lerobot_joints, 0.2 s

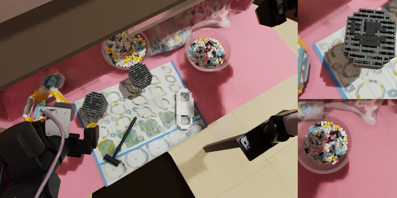R joints -13 77 99 -83 -6 -11, 280 -357 308, 48 1 -88, -1 -100 -1, 94. L joints -8 68 48 -32 19 21, 307 212 156, 54 -40 -74, -59 -80 0, 94. Camera 123 84 728, 25 -14 -96, -50 -87 0
{"right_j1.pos": -13.5, "right_j2.pos": 77.5, "right_j3.pos": 98.6, "right_j4.pos": -83.3, "right_j5.pos": -6.3, "right_j6.pos": -11.0, "right_grip.pos": 100, "left_j1.pos": -8.4, "left_j2.pos": 68.2, "left_j3.pos": 48.5, "left_j4.pos": -31.7, "left_j5.pos": 19.3, "left_j6.pos": 21.4, "left_grip.pos": 100}

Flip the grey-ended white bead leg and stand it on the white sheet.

{"right_j1.pos": -13.5, "right_j2.pos": 77.5, "right_j3.pos": 98.6, "right_j4.pos": -83.3, "right_j5.pos": -6.3, "right_j6.pos": -11.0, "right_grip.pos": 100, "left_j1.pos": -9.9, "left_j2.pos": 69.9, "left_j3.pos": 46.8, "left_j4.pos": -27.9, "left_j5.pos": 21.7, "left_j6.pos": 23.2, "left_grip.pos": 100}
